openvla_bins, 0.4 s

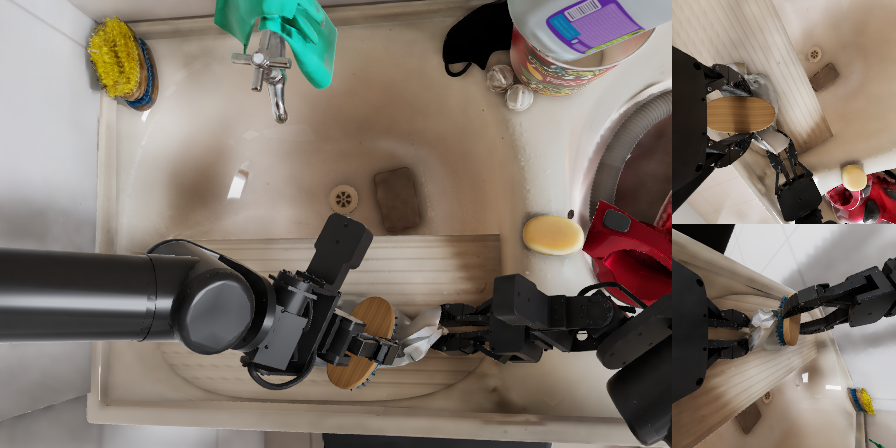R 133 152 846, -74 15 65, 16 -91 39, 13. L 39 152 805, 41 23 88, 81 35 -46, 67. Camera 850, -16 -10 -98

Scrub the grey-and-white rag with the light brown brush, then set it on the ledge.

128 128 128 128 128 128 10 124 129 131 129 126 130 63
